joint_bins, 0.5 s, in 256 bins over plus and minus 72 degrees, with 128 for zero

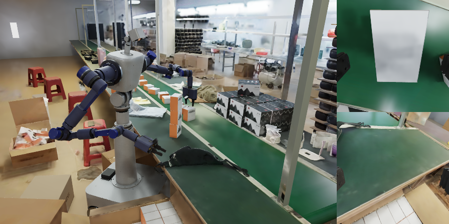R joints -115 67 108 -135 23 33 -10, 454 -423 623, 93 2 -36, 12 -96 27, 82. L joints 29 27 -27 -116 -70 89 72, 350 508 614, 0 0 -100, -86 51 0, 82. Camera 933 -1609 1333, -33 88 -34, 94 35 0

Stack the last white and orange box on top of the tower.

128 128 128 128 128 128 128 255 136 130 134 136 137 115 132 237
